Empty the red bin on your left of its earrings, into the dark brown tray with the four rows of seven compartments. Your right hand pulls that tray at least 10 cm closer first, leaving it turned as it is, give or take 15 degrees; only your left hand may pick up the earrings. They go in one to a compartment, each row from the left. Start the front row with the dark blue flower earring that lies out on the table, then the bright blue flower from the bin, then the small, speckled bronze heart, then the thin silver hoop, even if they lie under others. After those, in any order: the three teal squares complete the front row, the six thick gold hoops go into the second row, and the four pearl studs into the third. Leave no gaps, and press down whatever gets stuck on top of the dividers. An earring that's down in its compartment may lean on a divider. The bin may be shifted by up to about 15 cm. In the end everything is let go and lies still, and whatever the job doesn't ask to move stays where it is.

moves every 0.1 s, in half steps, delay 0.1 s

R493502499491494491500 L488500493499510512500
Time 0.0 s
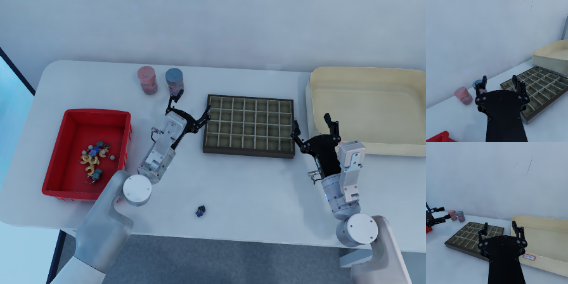C563 R556673351477495597597496522071e584679208 L486676367546497589587522455070e420676237

R486504498485488483500 L476500487501520524500
R484494499486484480495 L463498487503524530500
R484496499485484478495 L463496487503524530500
R484498499483484479494 L463496487502522530494
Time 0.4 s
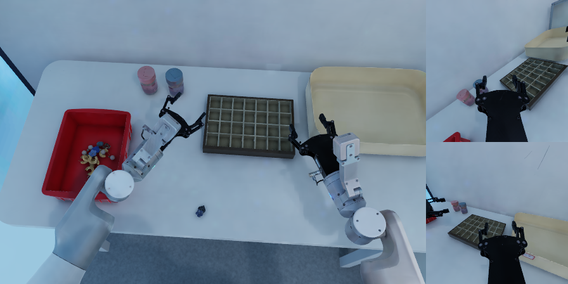C563 R554675351470509595594488531068e590677210 L483677364559506581575535443070e411671238

R482498500483484479500 L463494487502522530494
R483498502485486478495 L463494487503524530494
R483498502485486478500 L463494489503524530500
R482500500485484478495 L462498490502522530500
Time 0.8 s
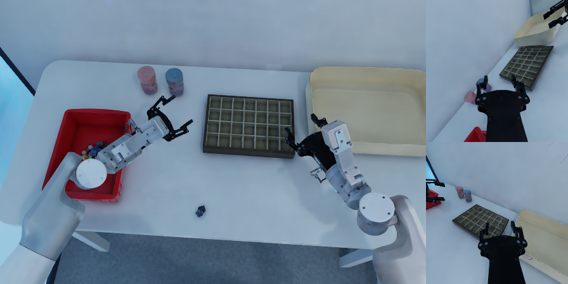C563 R550677350462526589588480543063e597673216 L477677360570518569554549432064e401663241

R485498501485484478500 L463496489502524530500
R485500501483484479500 L463498489503524530495
R485500501485484478500 L462496490503522530495
R487504502485486478495 L463498489502522530495
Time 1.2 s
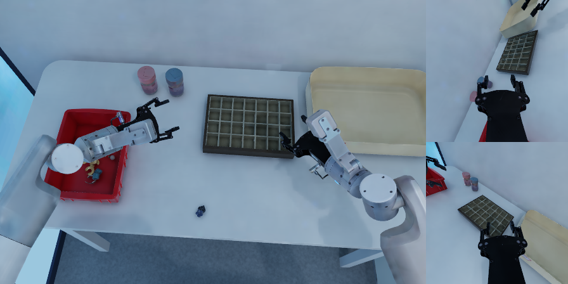C563 R546679349457544579579474556059e603668224 L471678356576534555530558424060e395655244

R487506502483486479495 L463496489503524530500
R487504504483484479494 L464494491503524530500
R487504506485484478500 L464496491502522530500
R489504505485486478495 L466494490502524528495
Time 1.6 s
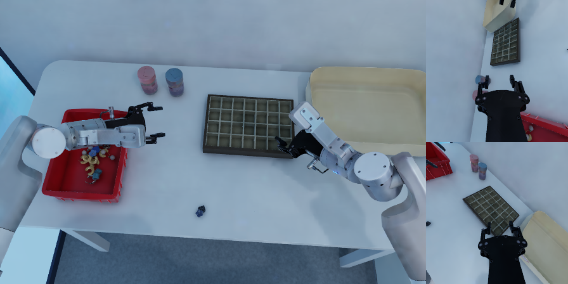C563 R543682348456560567567472568053e607661235 L465678353576550542502562421057e392648249

R487506502485486478500 L466494490502524528495
R487506504485486478500 L464494491503522530495
R487508504485486478500 L466492490503522530500
R487506504485484478495 L466494490502524528500
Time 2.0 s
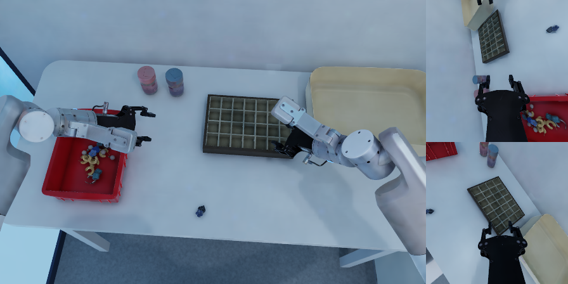C563 R540685347460574554555472579049e608653246 L458679349570565529475560424052e391643254

R486508503483484479495 L466494490502524528500e493456528
R487508504483486479494 L469494491502524528495e493452526
R485508505485486478500 L463494489502524530495
R485508505485486478500 L464492491503522530495
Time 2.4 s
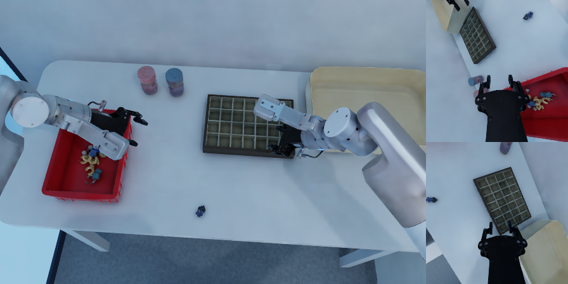C563 R537688346467586539542476588043e605644258 L452679345560579517450553431048e391636258

R487510504483486479500 L468494489502524528500
R487510504483484479495 L471496487501524529500e492434520
R485512505485484478495 L463494489502524530500
R485512505485486478494 L461488493503524530495
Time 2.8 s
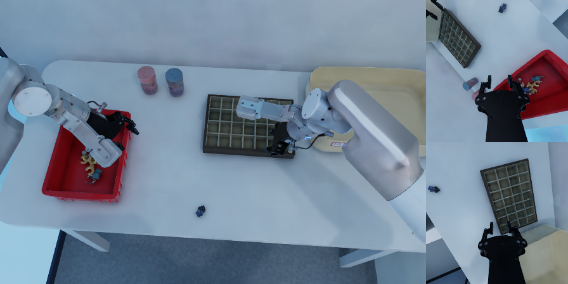C563 R535692346476594524529483594040e599635268 L446680341544589507428540443045e391628262

R483514502483484479500e450436549 L463490492503524530495
R484514503483484479500e443432548 L462490490503524530495
R493510508486486476500 L465490488503524530500
R495504507493492486500 L478490495502514517500
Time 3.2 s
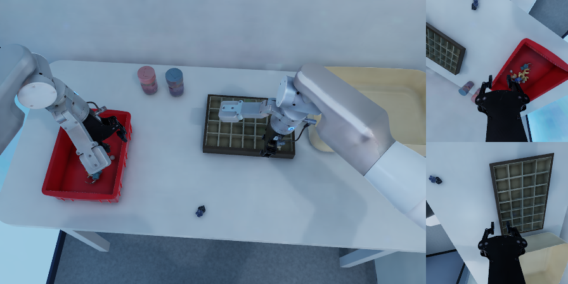C563 R532696345489599509517493598035e589625277 L439680338526597501413524457039e390616265

R491506504494492487495 L483492497503512514500
R494510501489490487495e448466521 L481496494502514517500
R487510502489490487500e443462521 L482496491502516517500
R500500509497496490500 L489494496501510511500
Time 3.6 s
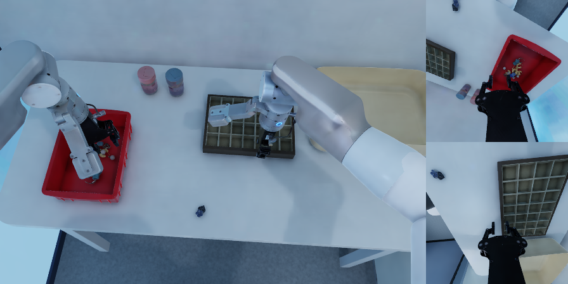C563 R529698344497600500510500600031e580620282 L434679337514599500407513466039e391610266

R500498504 L492496497500508509495
L489498496501510511495e506470504
Re495476503 L488498495502512513500e505468502
Re493470504 L487494495503512514500
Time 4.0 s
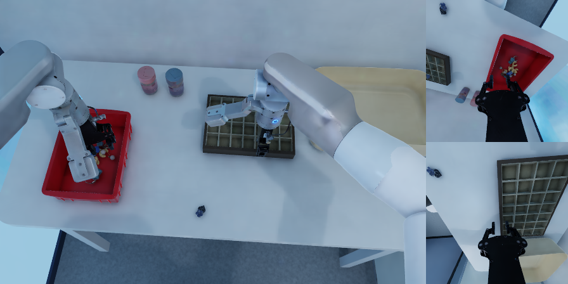C563 R529699345499600499509501600031e576617283 L432680335507600499404506473035e391605266

R508494507 L489494496502510513500
R502498504 L495496498501506506500
L500498500e503486501
Le503486501
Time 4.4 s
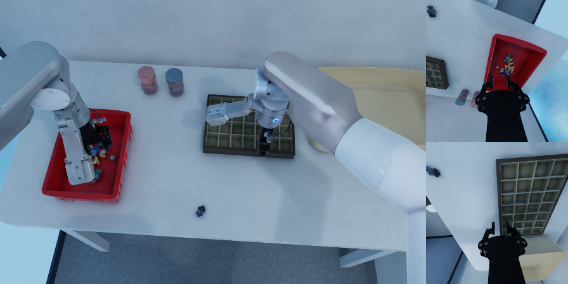C563 R530698345500600500508500600031e576615283 L430679335500600500402500478034e392603267

hold
hold
hold
hold
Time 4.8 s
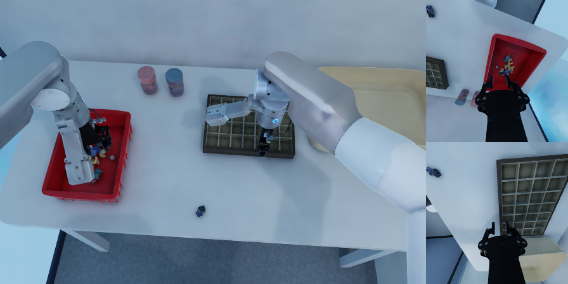C563 R530698345500600500508500600031e575614283 L430679335500600500402500478034e392601267

hold
R506524504500498500500
R513546509
R512554501
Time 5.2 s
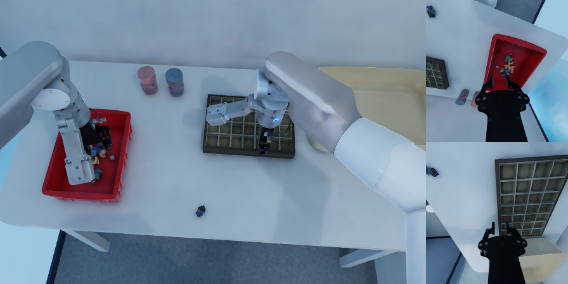C563 R530700347499600501507499600031e575615283 L430679335500600500402500478034e392601267

R505548496 Le508472503
R499534494e487506502 Le510466502
R500526496e490498503 L495494503
R504510500501498497469
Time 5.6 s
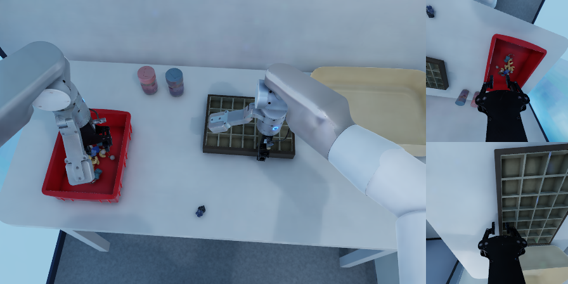C563 R531709346499600500508500600031e573618283 L430679335500600500402500479034e393598267

R503502501499498498469
R500500500500500500481 Le512464503
R499502498500500500492 Le515458504
R493502490500500500491 L495494504
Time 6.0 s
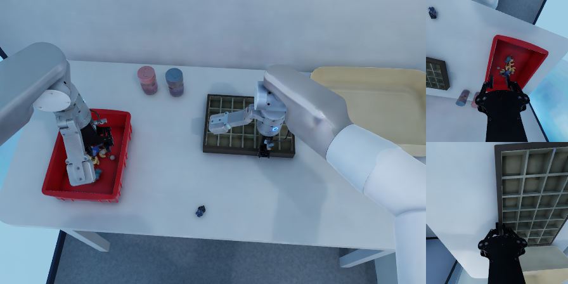C563 R531709347500600500507500600010e573618284 L431679334500600500402500478034e394596267

R486500480500500500491
R475500468e509486500
R468502458e509484500
R468500453
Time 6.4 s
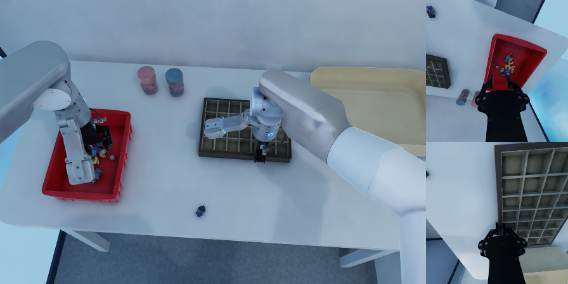C563 R528709342499600500508500600010e574617283 L430679335500600500402500479034e395593267

R466500450 Le507484501
R462500450 Le507484501
R462500450
R460500450
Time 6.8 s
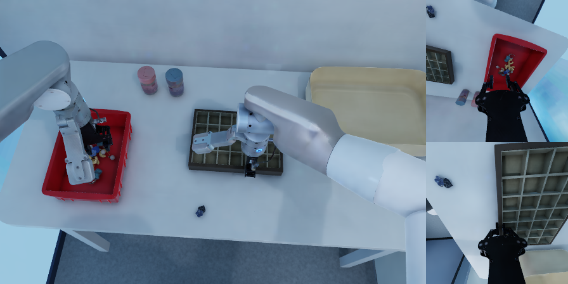C563 R521710333501600500507500600010e576616283 L430679335500600500402500479034e396591268

R460500450
R462500454
R465500457
R473500467 L520500490500506500500
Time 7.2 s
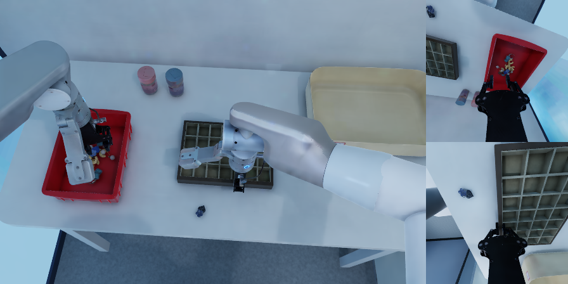C563 R514710323501600500507500600010e576617283 L430679335500600500402500479034e396591268

R479500475 L540500481500514500500
R488500488498500501521e495490503 L550504475500518500500
R493500495498500501521e495484503 L551504477500518500500
R501498502502500499517 L551508477499518498500
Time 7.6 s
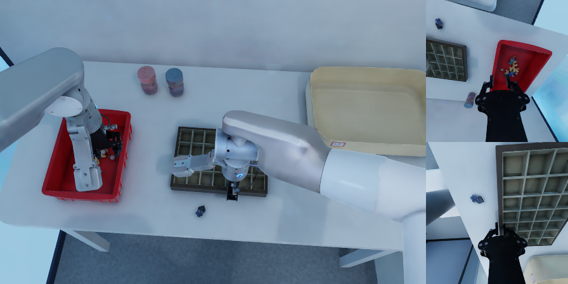C563 R510710319500600499507501600018e576618283 L437679331500600500401500487034e397590268

R501498502502500499505 L551510477499518498500
R501474497 L549516474500518500500
R502448499 L549520474500518500500
R521440501 L549522474498516501500
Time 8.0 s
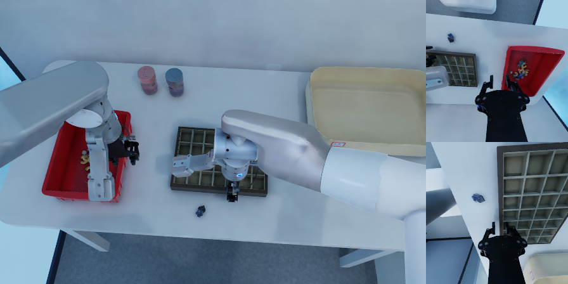C563 R511707319500600499507501600029e576615283 L447681327500600500400500499034e399590270

R541442498e541440489 L547522477498516501500
R538460497e532448489 L533518482500512500500
R545462500 L530518483500510500500
R553458494 L535522481500512500500
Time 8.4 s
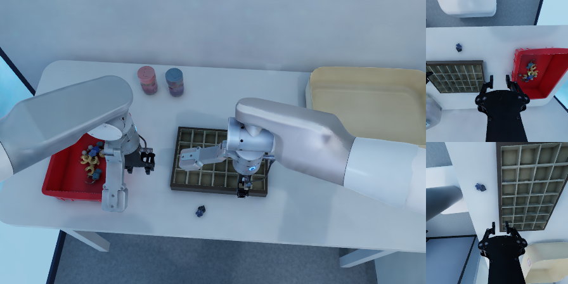C563 R517697318500600500507501600029e582605281 L455685324500600500400500508034e401591273

R551460495 L533520482497512499500
R551462495 L532520480497512499500
R556460491e541448471 L536522482500514500500
R555460493e536446469 L535522481500512500500
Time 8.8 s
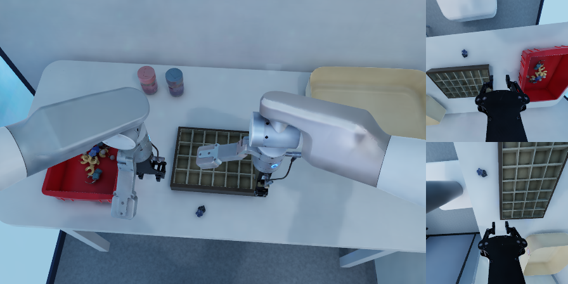C563 R527689316500600499507501600029e590598277 L461689321500600500401500516034e404592276

R557458499 L534522479498512501500
R559458493 L535522481498512501500
R557460494 L535522481499512498500
R557460494 L533522482499512498500
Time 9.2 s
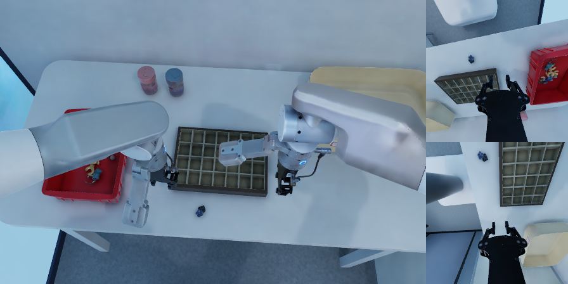C563 R538681314500600499507501600029e598589270 L468693318500600500403500524034e408593279

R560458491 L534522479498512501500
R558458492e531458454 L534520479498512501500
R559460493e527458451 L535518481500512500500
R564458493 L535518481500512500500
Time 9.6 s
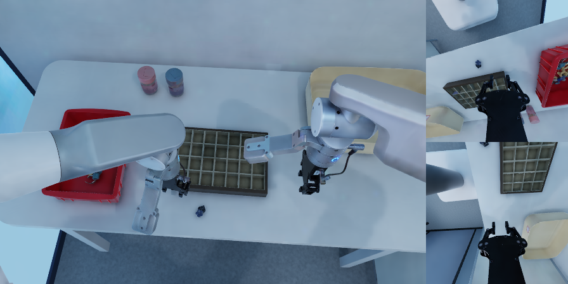C563 R549674312500600499507501600029e605583262 L474697315500600500405500531034e412595282

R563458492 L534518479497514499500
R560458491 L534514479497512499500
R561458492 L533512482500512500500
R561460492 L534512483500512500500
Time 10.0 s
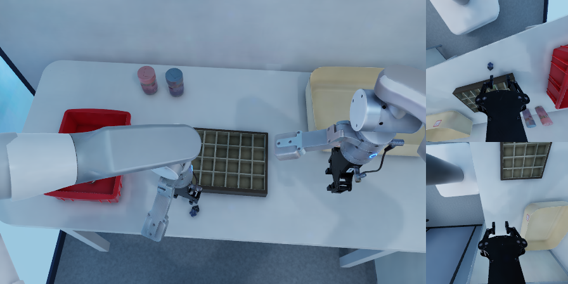C563 R562665310500600499507501600029e611578252 L480699311500600500408500539034e416597285

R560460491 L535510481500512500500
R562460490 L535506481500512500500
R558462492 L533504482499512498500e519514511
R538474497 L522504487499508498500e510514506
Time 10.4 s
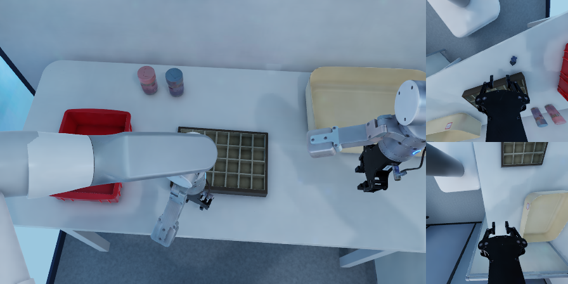C563 R574658308500600499506501600029e616576244 L487701309500600500411500546034e420597287

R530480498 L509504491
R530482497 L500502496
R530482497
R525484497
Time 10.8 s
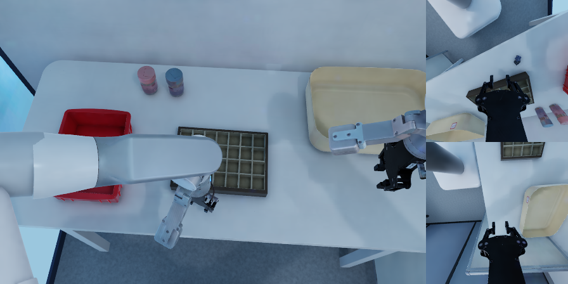C563 R581654307500600500507500600029e618576239 L489701307501600500412501548034e421599288

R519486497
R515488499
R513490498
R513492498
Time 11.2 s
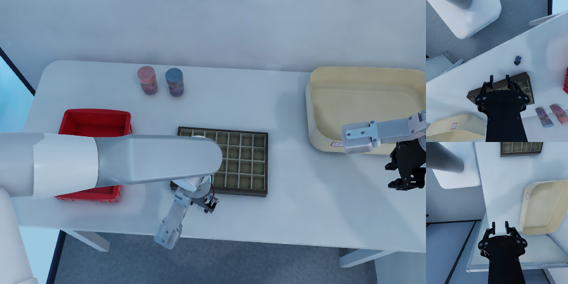C563 R584651307500600500507500600029e618574236 L489701307501600500412501548034e421599288

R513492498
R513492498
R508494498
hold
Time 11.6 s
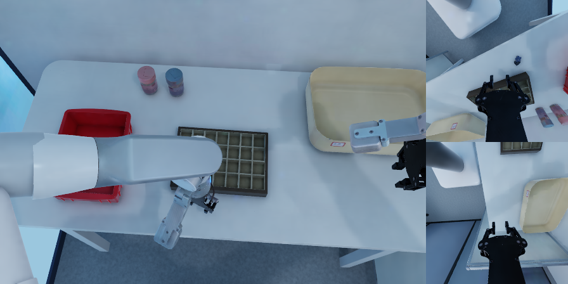C563 R587650306500600500507500600029e617572234 L489701307501600500412501548034e421599288

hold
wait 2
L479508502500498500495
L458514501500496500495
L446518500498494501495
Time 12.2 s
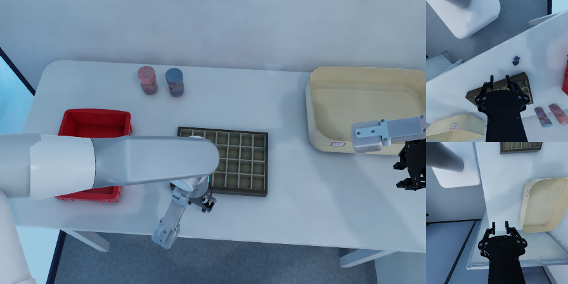C563 R587649306500600500507500600029e617572234 L487702308501600501412500548032e419599287

L445518500
L445518500498496501500
L444518499498494501500
L468528498
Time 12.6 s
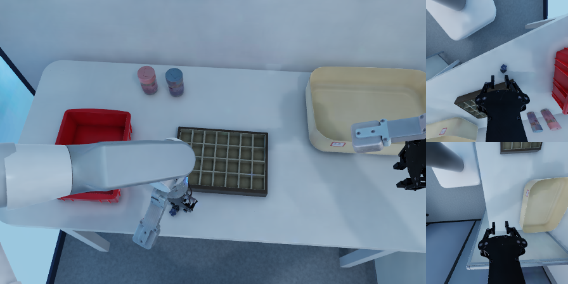C563 R587649306500600500507500600029e617572234 L476705308500600500411500546028e412601284

L489540496
L498536496
L499528498
L500518500
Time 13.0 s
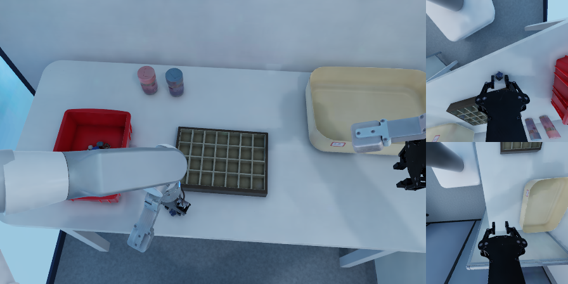C563 R587649306500600500507500600029e617572234 L473711308500600500410500545028e410604283

L502514499
L502508499500500500495
L500504500500500500495e497510499
L500502500500498500492
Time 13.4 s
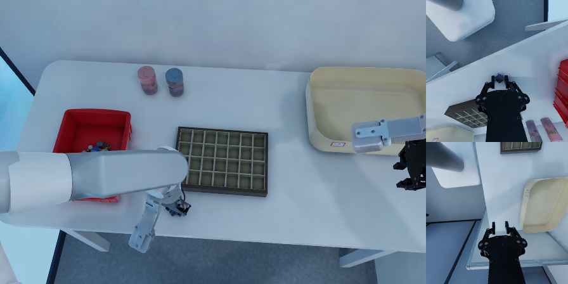C563 R587649306500600500507500600029e617572234 L473713308500600500411500545025e410606283

L500502500500498500492
L501502502500500500492
L501502502500500500492
L501488502500500500495
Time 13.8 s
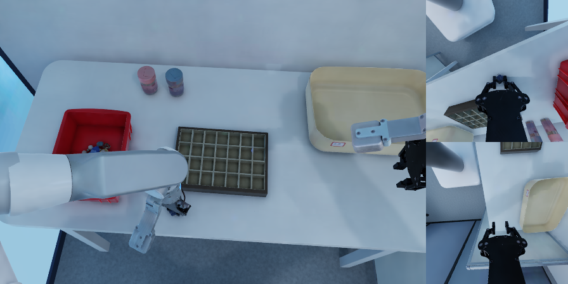C563 R587649306500600500507500600029e617572234 L473714308500600500410500544020e410606283

L500476500500500500495
L501462502502500499506
L502454504
L500454504
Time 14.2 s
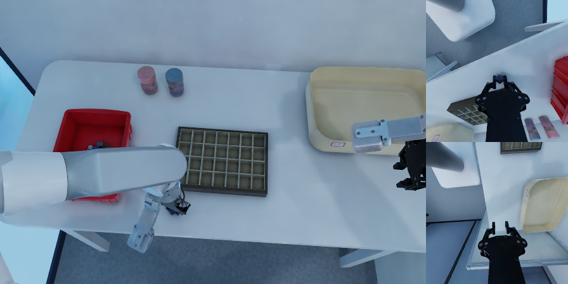C563 R587649306500600500507500600029e617572234 L473709307500600499410500544019e409604282

L501456506
L500474504
L500490504
hold
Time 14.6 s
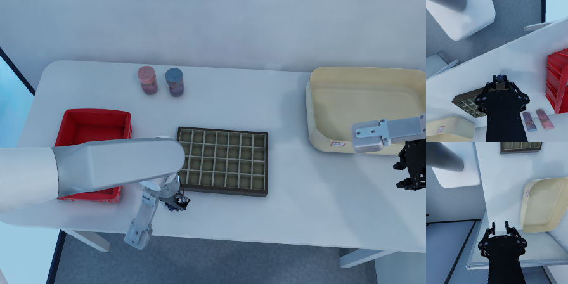C563 R587649306500600500507500600029e617572234 L473703308500600500410500544019e408600281

hold
L505498515502506499500e506500504
L517498552503516496500e522500514
L525498588505526496500e541502525
L519496598502528499500e551506531
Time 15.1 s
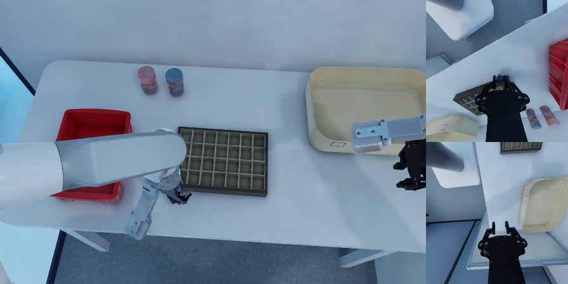C563 R587649306500600500507500600029e617572234 L475702315502600501414501552019e411600283

L507492579497524504500e549506527
L502494550498514505500e536504518
L503498521e518504509
L504500505
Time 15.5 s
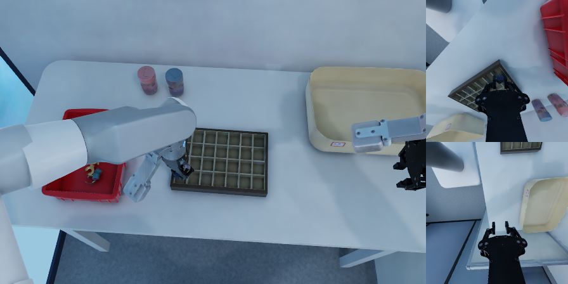C563 R587649306500600500507500600029e617572234 L476701328500600500423500563019e418601287

hold
hold
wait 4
L501510497
L503518496
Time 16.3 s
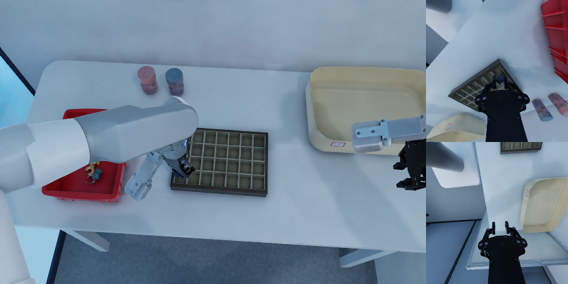C563 R587649306500600500507500600029e617572234 L476701328500600500423500564019e419601287

L503520496
L502518499e518484505
L500516500e521478506
L494508505
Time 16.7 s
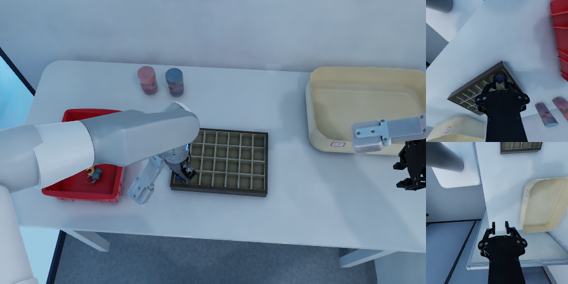C563 R587649306500600500507500600029e617572234 L477705327501600499423501564019e420602288

L497504504501500502514
L499502503500500500511
L498500501500500500507e512482501
Le512480501
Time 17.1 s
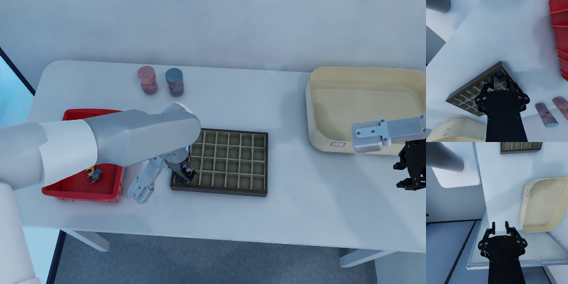C563 R587649306500600500507500600029e617572234 L477706328500600500423501564030e422600288

L495478504
L498462501
L489440505
L480430505
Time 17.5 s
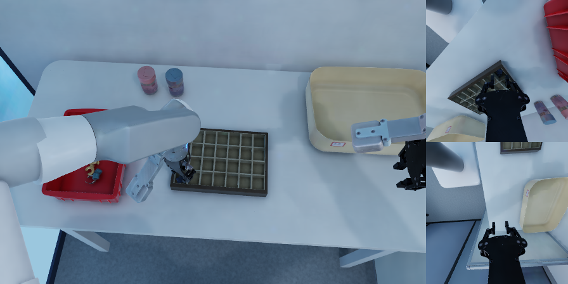C563 R587649306500600500507500600029e617572234 L476701327500600499423500564030e422596288

L486454507
L495482504e501478493
Le505486497
hold
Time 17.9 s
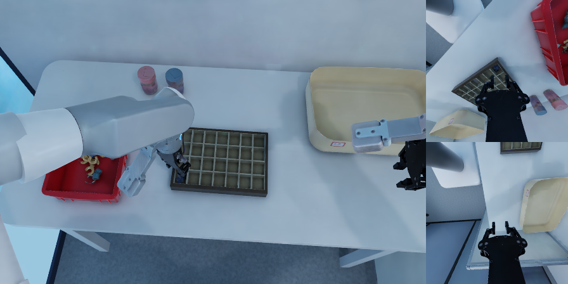C563 R587649306500600500507500600029e617572234 L474694328500600500423500564030e420591286

hold
hold
hold
hold
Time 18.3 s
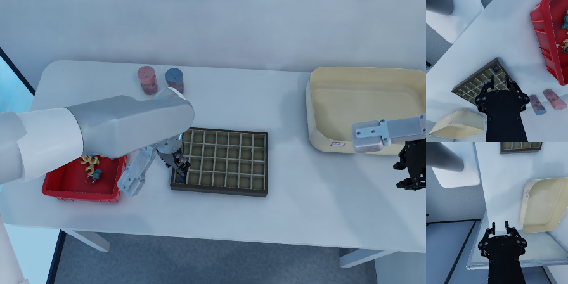C563 R587649306500600500507500600029e617572234 L474694328500600500423500564030e421590285

hold
hold
L500500509502494499500e497500499
L500496531508482494500e490506498
L492490566516466488500e479512494
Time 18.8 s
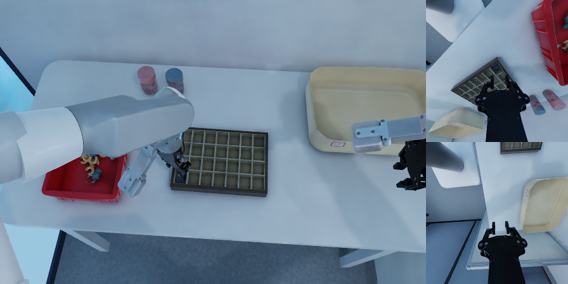C563 R587649306500600500507500600029e617572234 L474694329501600501421500561030e420590285

L474484593519448484500e469518491
L447480610521432483500e461524488
L414480616521418483500e456528484
L378482602514406487500e453530481
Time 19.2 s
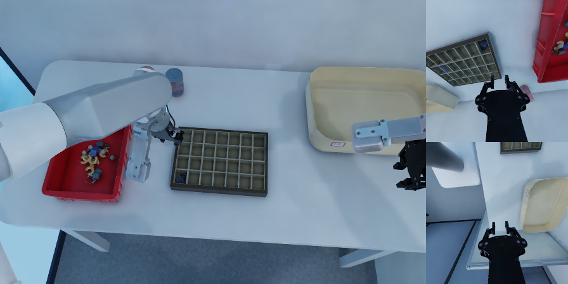C563 R587649306500600500507500600029e617572234 L468690349508598518403504525030e415594283

L346488576505396491500e451532477
L331496542496394493500e452532475
L330504503487396491500e453528472
L346508471480404490500e457526472
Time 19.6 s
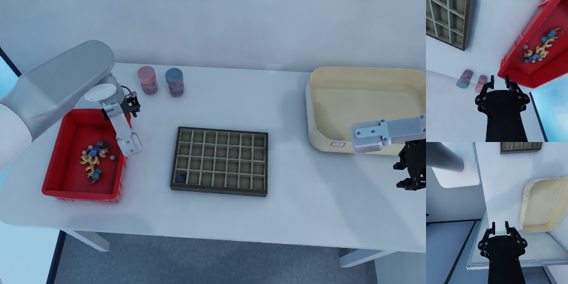C563 R587649306500600500507500600029e617572234 L439687361498598522412509453030e406599279

L372510451477416489500e463522474
L404510445477430489500e471520476
L432506451480448490500e478516482
L463504469488470493500e488510488
